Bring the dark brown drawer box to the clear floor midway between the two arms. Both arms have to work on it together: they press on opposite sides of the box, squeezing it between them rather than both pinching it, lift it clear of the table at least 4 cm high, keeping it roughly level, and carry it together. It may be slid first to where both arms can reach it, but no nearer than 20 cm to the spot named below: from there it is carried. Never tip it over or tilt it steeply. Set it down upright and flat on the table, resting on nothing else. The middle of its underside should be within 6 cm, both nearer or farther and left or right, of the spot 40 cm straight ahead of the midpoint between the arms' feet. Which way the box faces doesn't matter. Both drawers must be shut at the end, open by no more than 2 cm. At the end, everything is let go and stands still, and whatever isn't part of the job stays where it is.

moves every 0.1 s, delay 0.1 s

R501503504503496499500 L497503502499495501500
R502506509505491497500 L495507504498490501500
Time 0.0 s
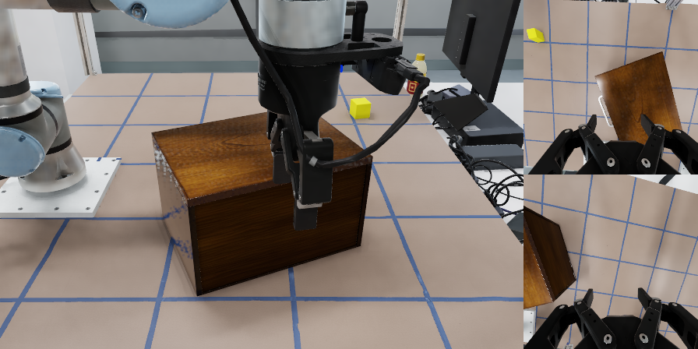C532 R508578357499600497520497402088 L505573477499600500509500400088

R503512518511482495500 L490513508495480503500
R505516525515475492500 L486518511493471504500
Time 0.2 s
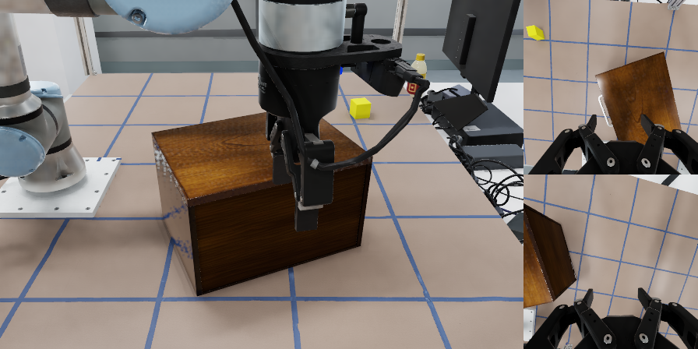C532 R509579358499600499523499403088 L504574478498600500512500401088

R506521532520467490500 L481522514491462505500
R507525538524462488500 L478526516490456505500
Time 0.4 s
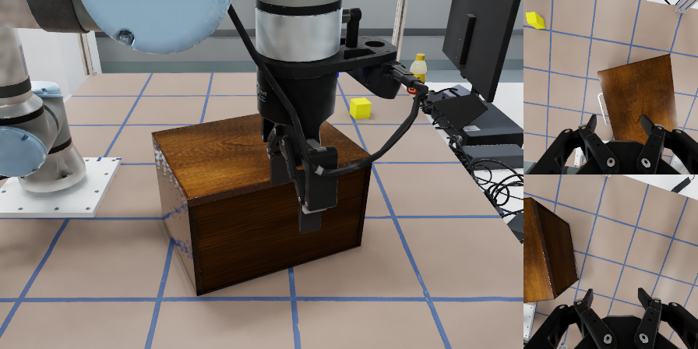C532 R509581360502600505532504405088 L503576479497600497523497403088

R507528541526458487500 L476529518489452506500
R508529544527456486500 L475530519489449506500
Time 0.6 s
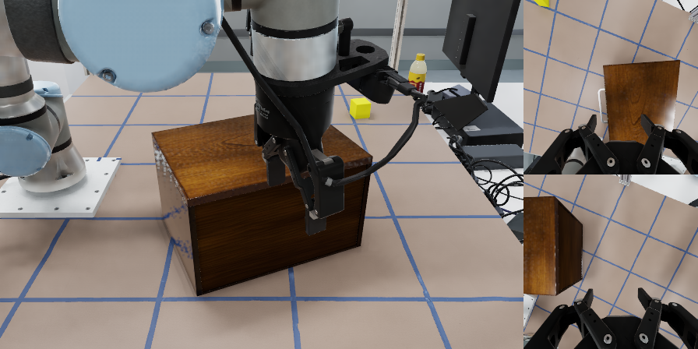C532 R510584365504599515546511412088 L500579481496600492540494408088

R508529545528455485500 L474531519488448507500
R508529545528454485500 L474532519488447507500
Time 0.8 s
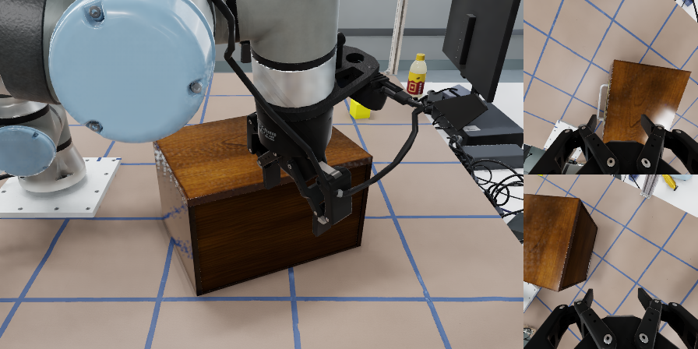C532 R511587369506597524558516420088 L498582483495599488554492416088

R507531545528454485500 L474532519488447507500
R507530545528454486500 L475532519488447507500
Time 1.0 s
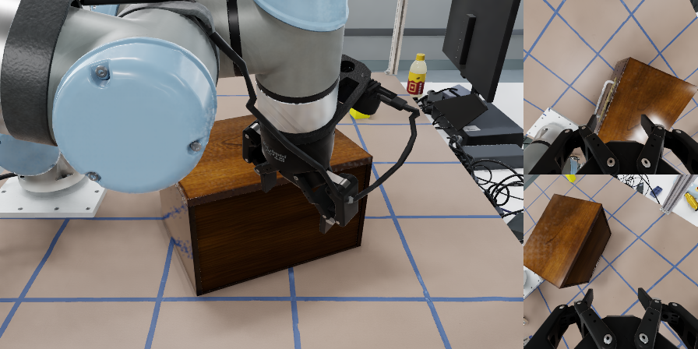C532 R512591376505592539577521440088 L494587486496598480575490435088

R507530545529454486500 L475532519488447507500
R507530545529454486500 L475532520488447507500
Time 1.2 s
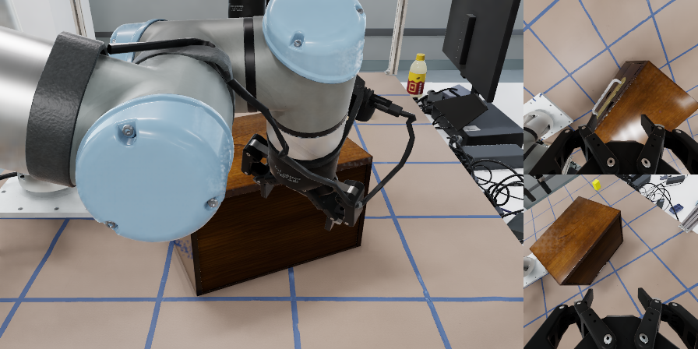C532 R512594380502588548586523454088 L492590487498597476585490448088

R507531544529454486500 L475532520488447507500
R507530544529455486500 L475532520488447507500
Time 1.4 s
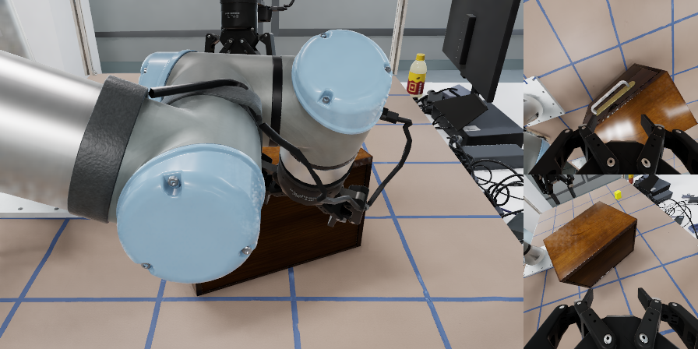C532 R513599387495580560596521480088 L488595490501595470596491474088

R507530544529455486500 L475532520488447506500
R507530544529455486500 L475532520488447506500
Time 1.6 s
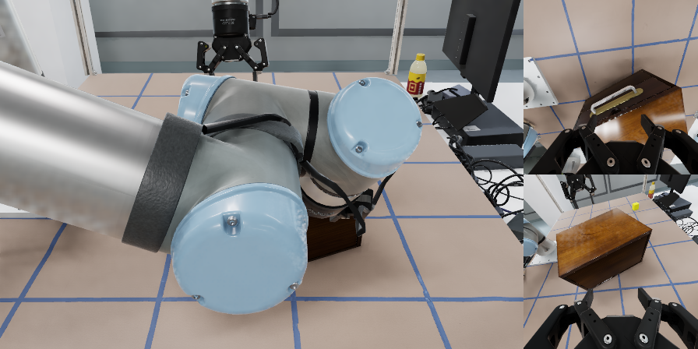C532 R514602392487573567599517501088 L485599493506594466600493497088

R506529542524464489500 L477530519490458505500
R506527539518473491500 L478529518493468504500
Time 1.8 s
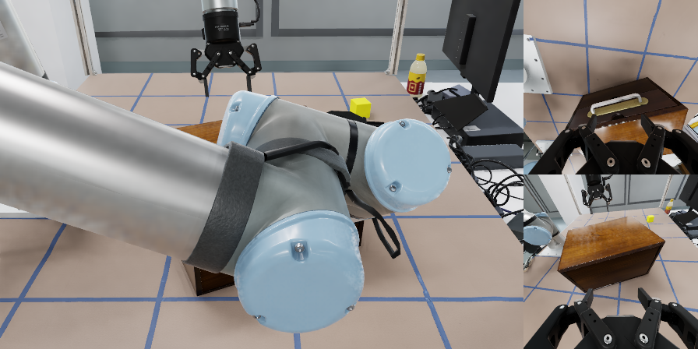C532 R515606397477566572597510521088 L482603495511592463598496519088

R505523532511484495500 L482524515495481502500
R504519526506491497500 L485519512497489501500
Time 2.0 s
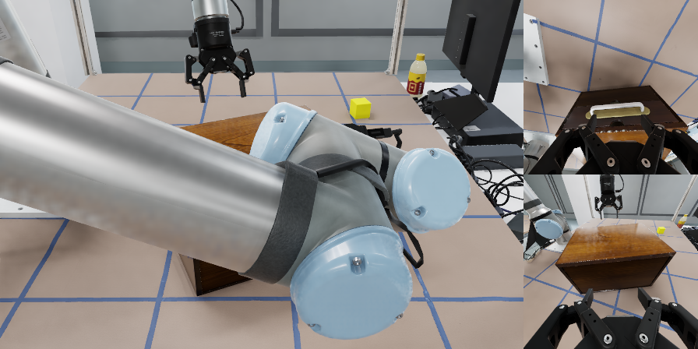C532 R515608401471561574594505533088 L480606497514591462595498531088

R503513518503495498500 L490512508499495500500
R502508511 L494507505
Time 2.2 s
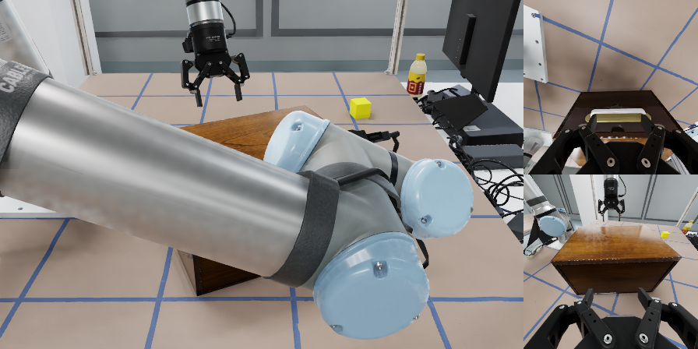C532 R516612405468558574592501539088 L477609499516591462592500539088

R502504506 L497503503
R501502503 L499501501
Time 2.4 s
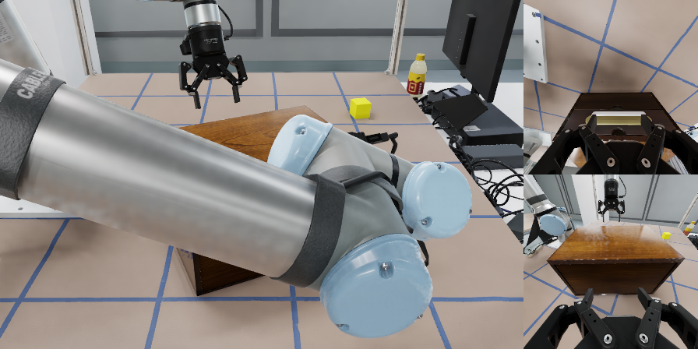C532 R516613407467558574592501540088 L476610500517591461592500540088

R501501502
hold
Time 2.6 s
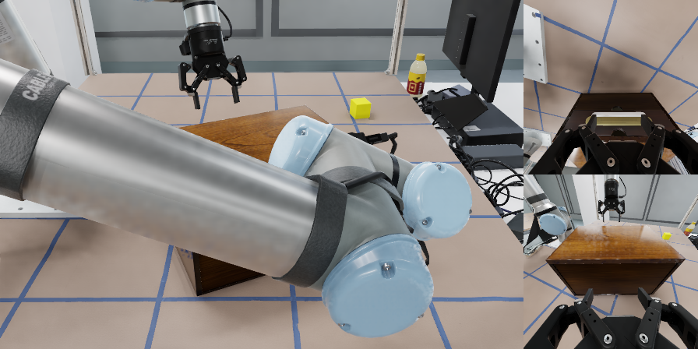C532 R516613407467558574592500540088 L476611500517591462592500540088

hold
hold
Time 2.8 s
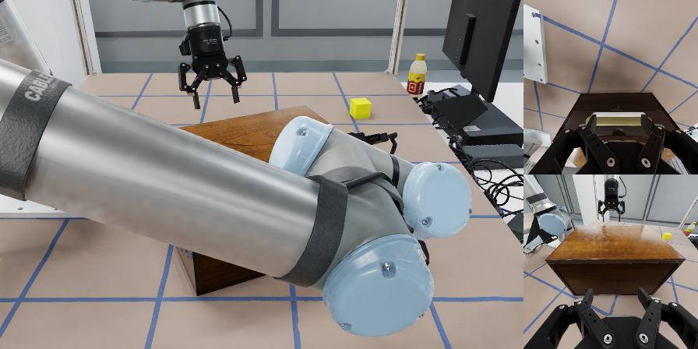C532 R516613407467558574591500540088 L476610500517591462592500540088

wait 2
R498501505 L502508498
R496503510 L504516496
R493505519 L507529493
R490508526 L509540490
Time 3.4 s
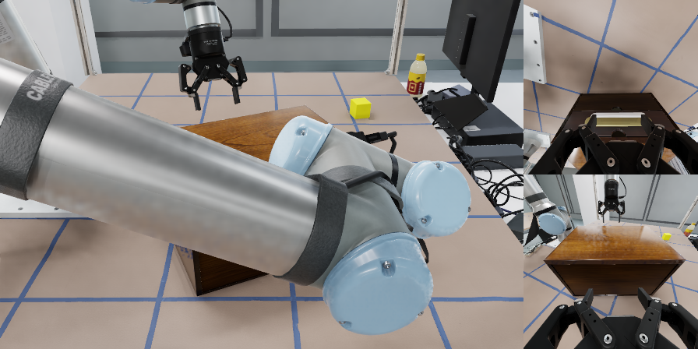C532 R516613409467558574591500540088 L476612500517591462592499540088

R488509531 L512546485
R487509534 L514550482
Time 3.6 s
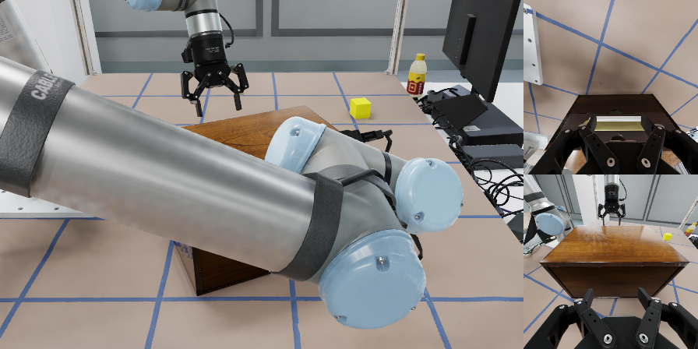C532 R515614411467558574591500540088 L477616499517591462592499540088

R487508533 L514545478
R487506531 L514539476
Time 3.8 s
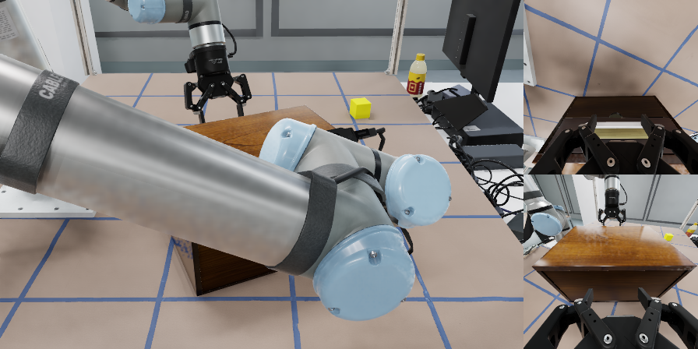C532 R514615415467558574591500540088 L479622497517591462592499540088

R489505525 L512528477
R491503520 L511520479
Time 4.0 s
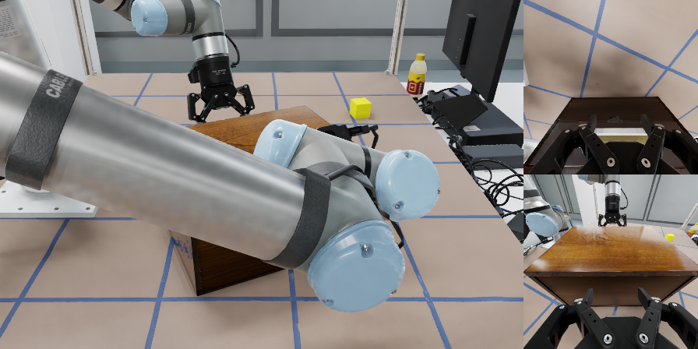C532 R512616419467558574591500540088 L481627494517591462592499540088

R494502514 L508512483
R495502510 L506507487
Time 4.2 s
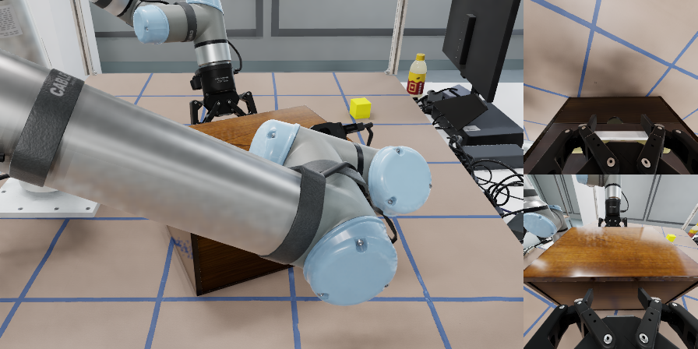C532 R511616421467558574591500540088 L482629492517591462592499540088

R497501506 L503504491
R498501503 L502503495
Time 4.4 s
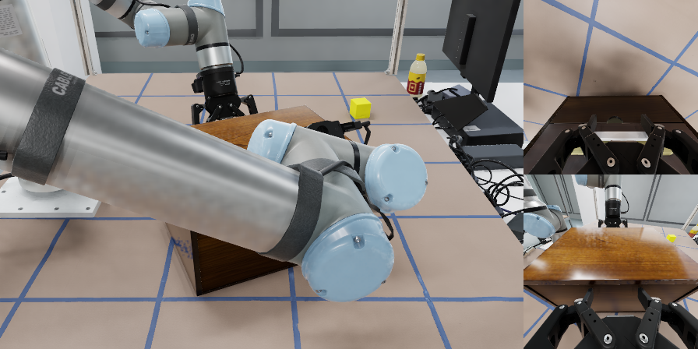C532 R511616423467558574591500540088 L483630490517591462592499540088

R498501501 L501502496
L500501497
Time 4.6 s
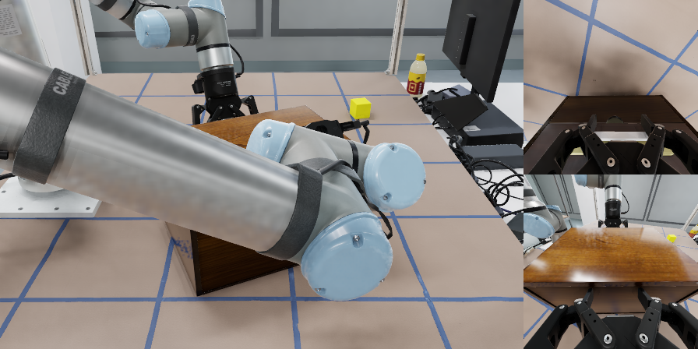C532 R510616424467558574591500540088 L483631490517591462592499540088

L500501497
L500501498
L500501498
L500501498
R499496501 L500500498
R500492501 L501499498
R500489501 L501498498
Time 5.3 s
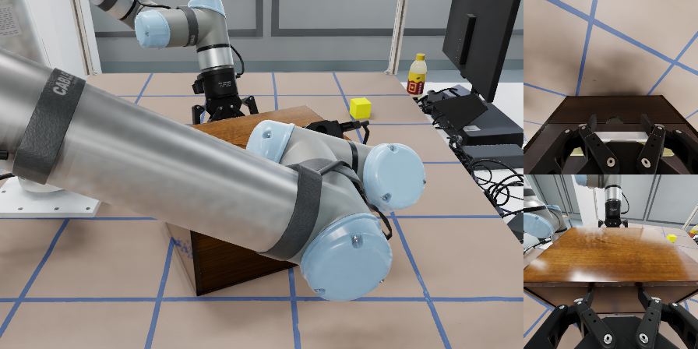C532 R510616424467558574591500540089 L483631490517591462592499540088

R500486502 L501497498
R500482502 L501492498
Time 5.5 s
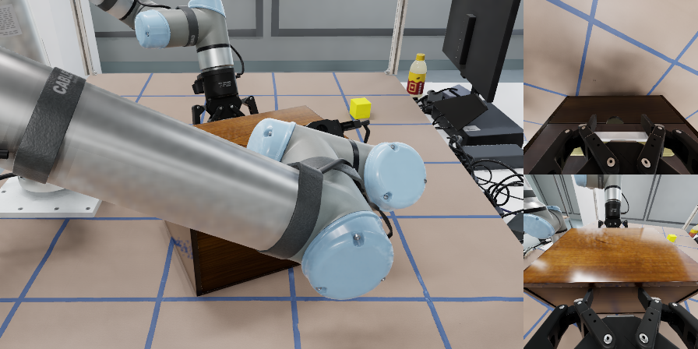C532 R510616424467558574591500540089 L483631489517591462592499540088

R500479502 L502487498
R499472502 L502476498
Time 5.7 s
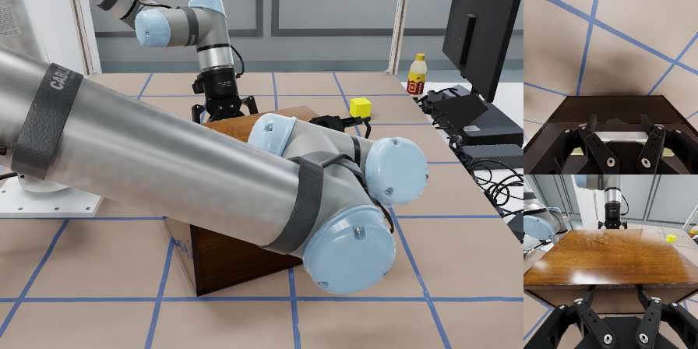C532 R511614424467558574592501540089 L483630489517591462592500540088

R499464502 L502467498
R499459502 L502462498
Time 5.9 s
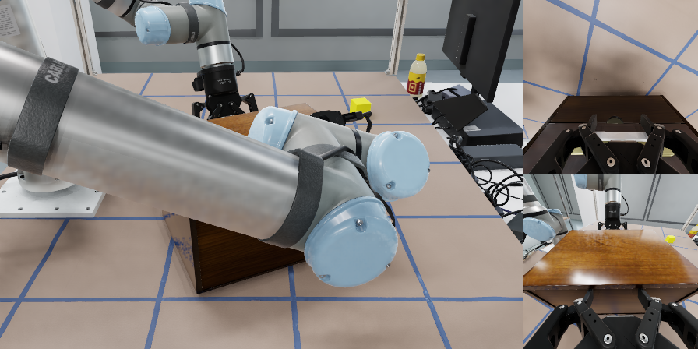C532 R511612424467558574592501540089 L483628489517591462592500540088

R499456502 L502459498
R499461502 L502463498
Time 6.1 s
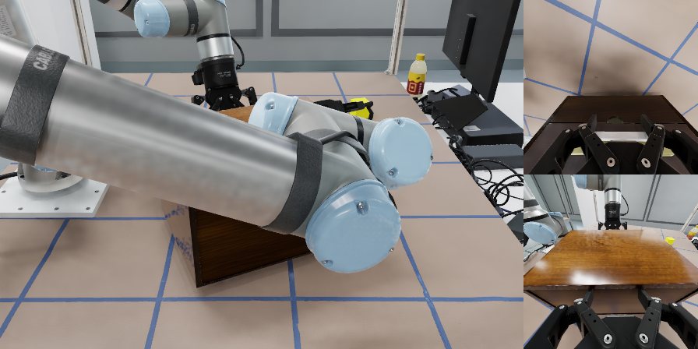C532 R511609424467558574592501540089 L483625489517591462592500540088

R498466502 L502468498
R498475502 L501477498
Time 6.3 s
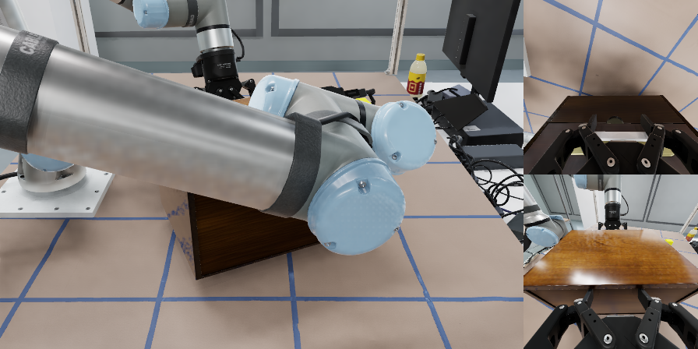C532 R511603424467558574592501540089 L483620489517591462592500540088

R498483502 L501485498
R498489502 L501491498
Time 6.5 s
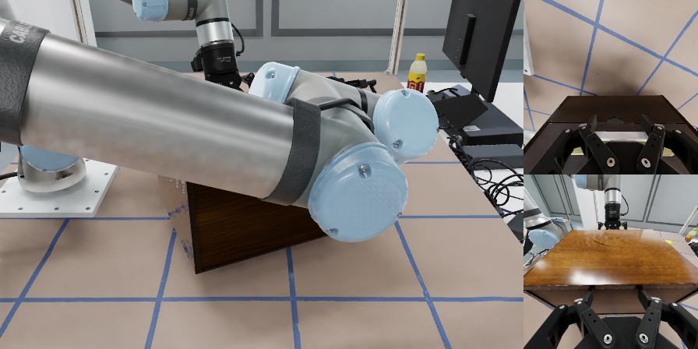C532 R511600424467558574592501540089 L483617489517591462592500540088

R498492503 L501495499
R498494503 L502497499
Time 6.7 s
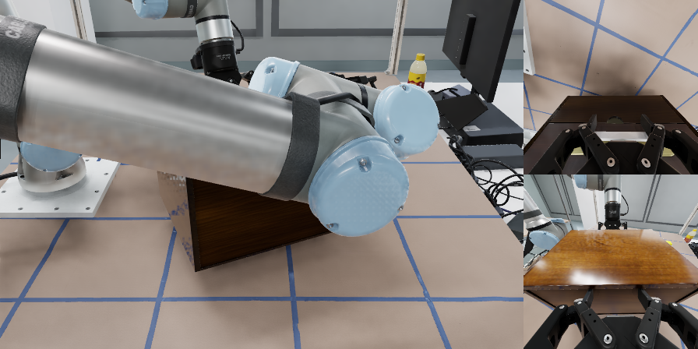C532 R511599424467558574592501540089 L483616489517591462592500540088

R498495503 L502497499
R498495502 L502497499
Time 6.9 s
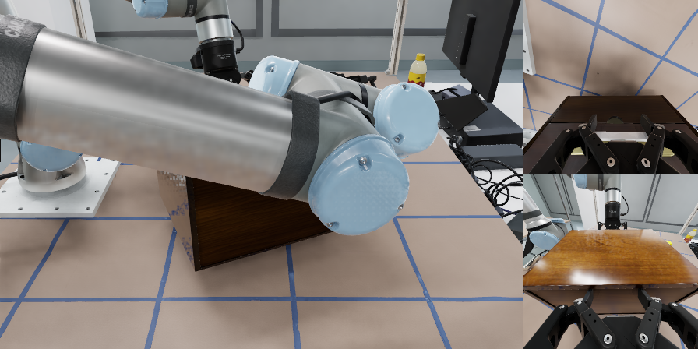C532 R511599424467558574592501540089 L483615489517591462592500540088

R498495502 L502498498
R498495502 L502498498
R498495502 L502498498
R498495502 L502498498
R498496502 L502498498
R495496497501502500500 L501498494499501500500
R491496492501504500500 L501498490499503500500
R482496479501507500500 L500498480499506500500
R474496469501510500500 L499498472499510500500
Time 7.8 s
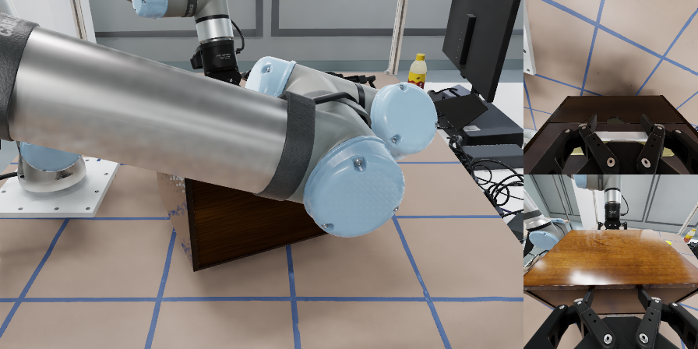C532 R510599423468558575592500539089 L483615489516591462592500539088

R464496454500514500500 L498498460499513499500
R456496443500517500500 L497498450499516499500
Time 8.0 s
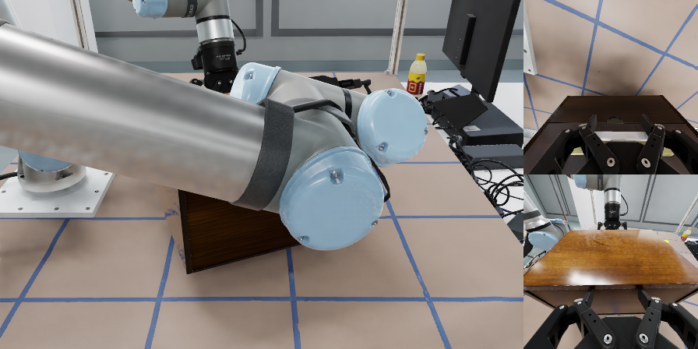C532 R507599419471558576593501536089 L483615486515591461593500536088

R449496433500519500500 L495499440499518499500
R445497427501520500500 L493499433499520500500
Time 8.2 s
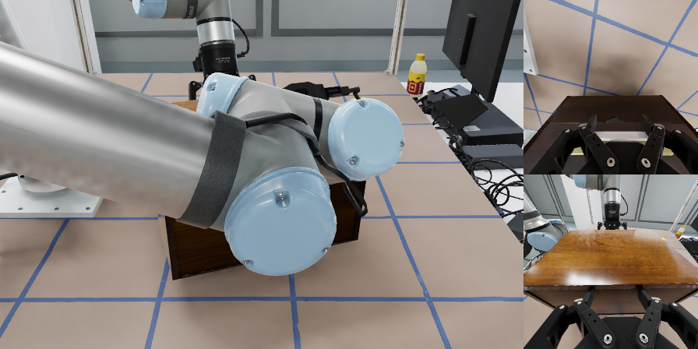C532 R503599412476558578596501529089 L483615481512591460595500530088

R443497424501519500500 L491499428499520500500
R443498422501519500500 L489499425499519500500
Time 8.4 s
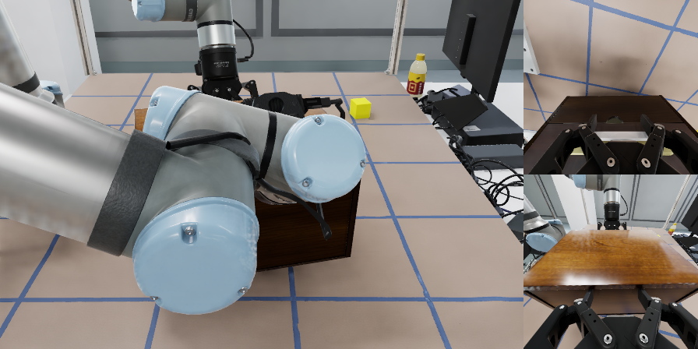C532 R496598403482558579598501521089 L482615473509591459597500522088

R447499427501516499500 L488499428500517500500
R452499432500514499500 L487498432500514500500
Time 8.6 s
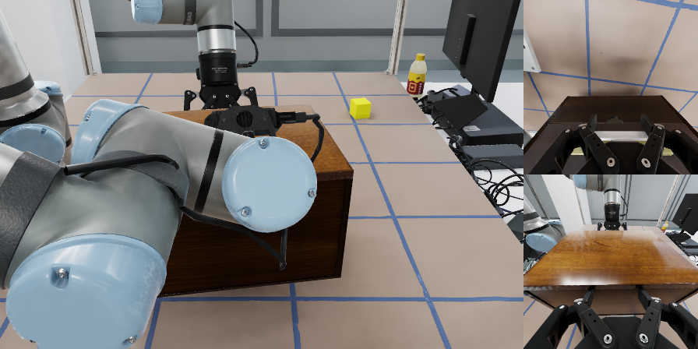C532 R490598394488558581599501514089 L480615464506591459599500514088

R460502444500511500500 L488501442500511500500
R468505454500508500500 L488503451500508500500
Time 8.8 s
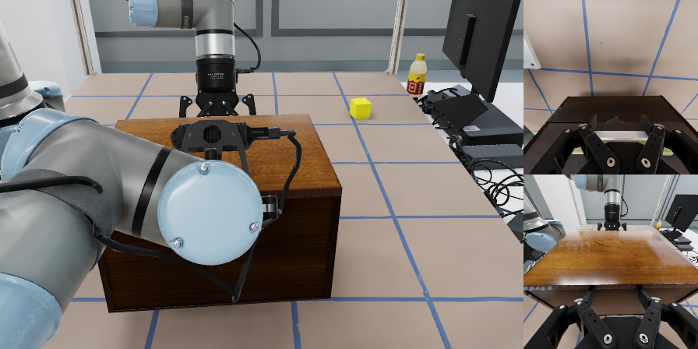C532 R485598387492558581600501509088 L479615458504591458600500509088

R477512467500505500500 L491511464499505500500
R484519477501503500500 L493518473499503499500
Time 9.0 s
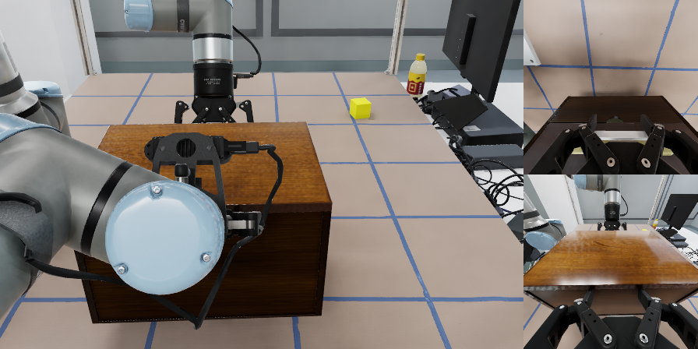C532 R480599379497558581600501504089 L478616450501591459600500504088

R490527486 L495527482
R494533492 L497533488
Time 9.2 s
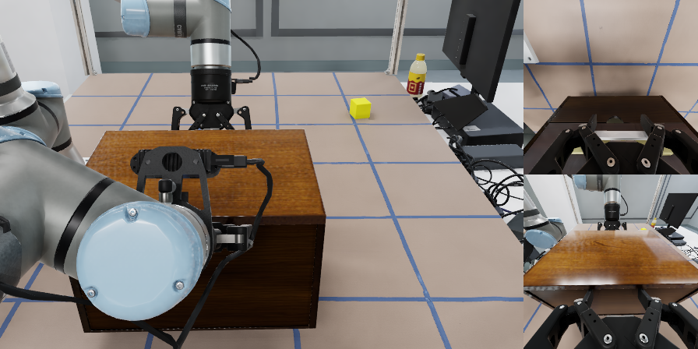C532 R478601376498558581600501502089 L477618447501591459600500503088

R497534496 L499534493
R498533498 L500533496
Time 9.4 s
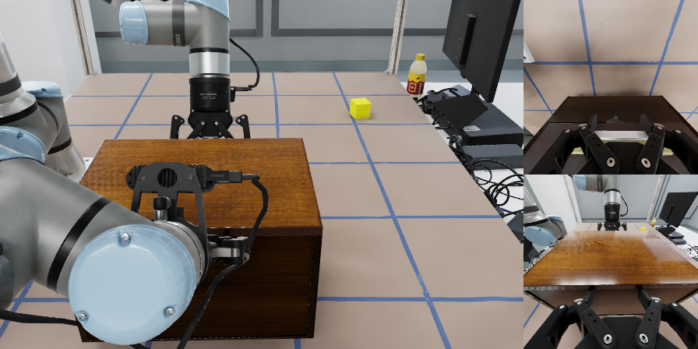C532 R477605375498558582600500502089 L476621446501591459600500503088

R498529499 L500529497
R499525499 L500526498
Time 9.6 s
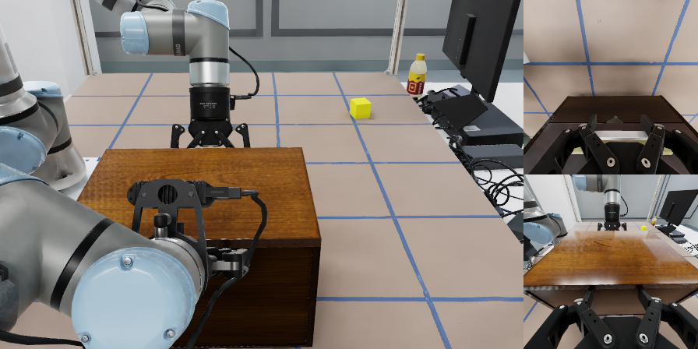C532 R477608374498558582600500502088 L476625445501591459600500503088

R499520499 L499520500
R499515498 L499516501
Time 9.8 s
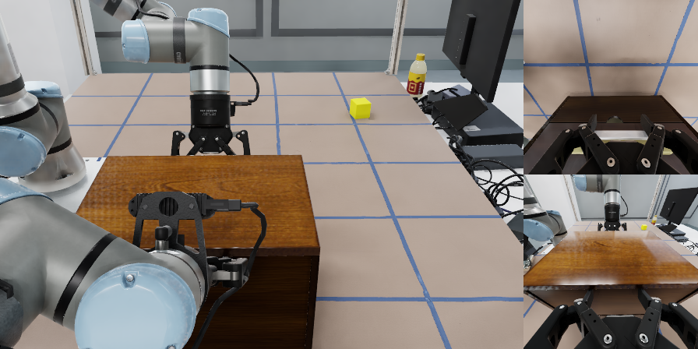C532 R476611374498558582600501502088 L476628445501591458600500503088

R500510499 L499510501
R499506499 L499507501
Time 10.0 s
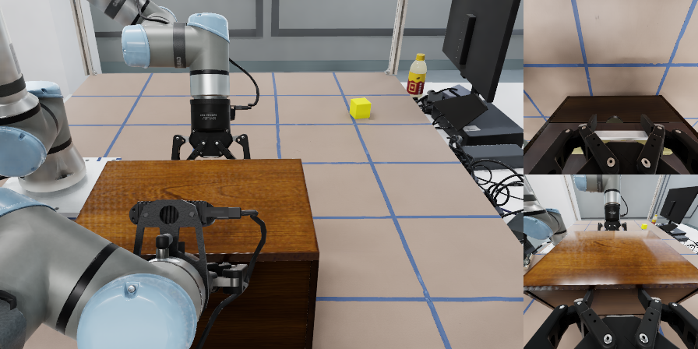C532 R476614374498558582600500502088 L476630445502591458600499502088

R499503500 L499505501
R499502500 L500503500
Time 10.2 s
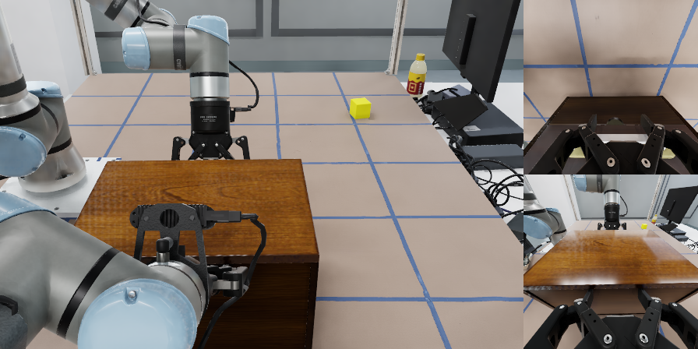C532 R477615374498558582600500502088 L476631445502591458600499502088

L500502500
hold
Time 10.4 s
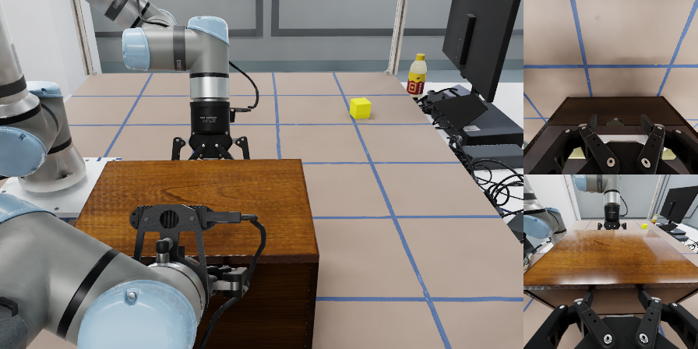C532 R476615374498558582600500502088 L476632445502591458600499502088

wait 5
R500500495 L500500505
R500500490 L500500510
R501495479 L499495521
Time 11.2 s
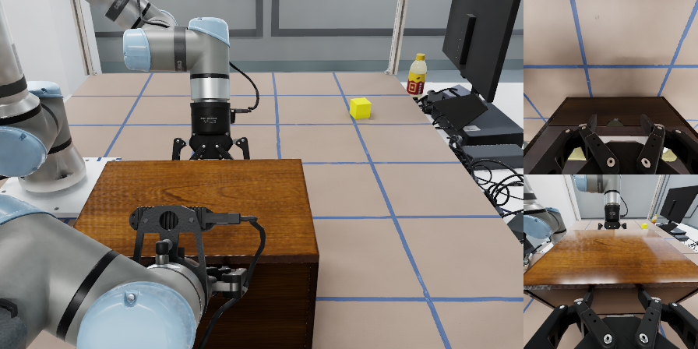C532 R476615374498557582600501502088 L476632446501591458600500502088

R501489469 L499489530
R502474462 L499474538
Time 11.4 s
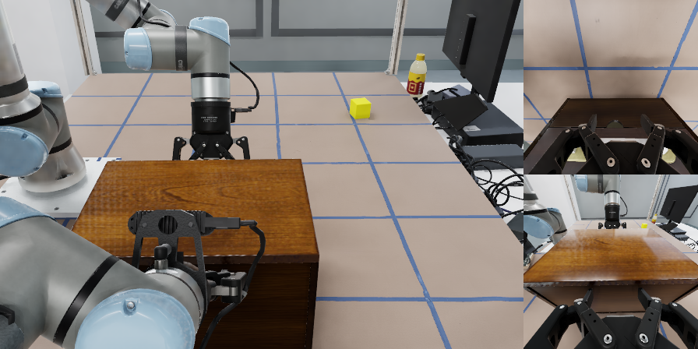C532 R476615373498557582600501502088 L476632447501591458600500502088

R501461457 L499461543
R501449459 L500449540
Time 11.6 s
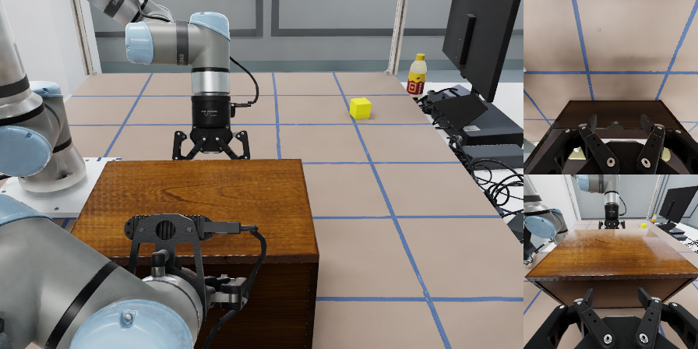C532 R476614369498557582600501502088 L476631451501591458600500502088

R500441463 L500441537
R500446472 L500446528
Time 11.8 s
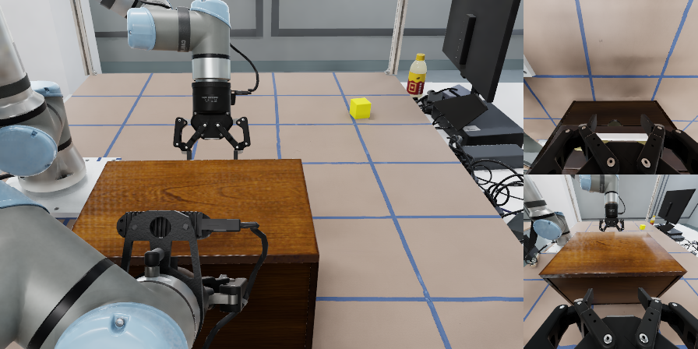C532 R477607362498557582600501502088 L476624457501591458600500502088

R500453479 L500453521
R500467487 L499467513
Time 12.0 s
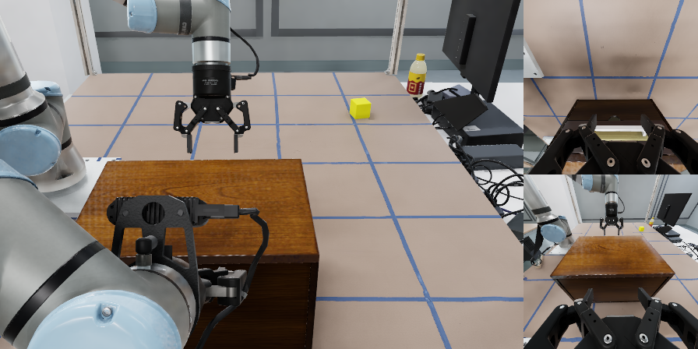C532 R477601358498557582600501502088 L476618461501591458600500502088

R500479492 L499479508
R500488496 L500488504
